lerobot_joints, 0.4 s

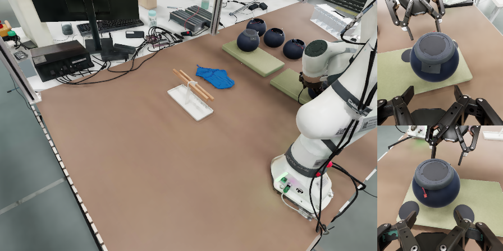R joints -14 38 81 -153 52 196 -101, 183 -57 95, -11 58 -81, 98 18 0, 88. L joints -24 1 -41 -154 -105 161 137, 182 114 98, -10 -58 -81, -99 17 0, 88. Camera -35 1135 764, 46 -46 -76, -63 -77 9
{"right_j1.pos": -13.6, "right_j2.pos": 38.2, "right_j3.pos": 80.5, "right_j4.pos": -152.9, "right_j5.pos": 52.0, "right_j6.pos": 195.8, "right_j7.pos": -101.0, "right_grip.pos": 100, "left_j1.pos": -23.7, "left_j2.pos": 1.3, "left_j3.pos": -41.5, "left_j4.pos": -153.8, "left_j5.pos": -105.2, "left_j6.pos": 160.8, "left_j7.pos": 136.9, "left_grip.pos": 100}

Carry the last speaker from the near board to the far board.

{"right_j1.pos": -12.4, "right_j2.pos": 39.3, "right_j3.pos": 79.4, "right_j4.pos": -152.4, "right_j5.pos": 51.8, "right_j6.pos": 196.7, "right_j7.pos": -101.4, "right_grip.pos": 100, "left_j1.pos": -23.7, "left_j2.pos": 3.5, "left_j3.pos": -41.8, "left_j4.pos": -152.6, "left_j5.pos": -107.2, "left_j6.pos": 162.0, "left_j7.pos": 139.4, "left_grip.pos": 100}
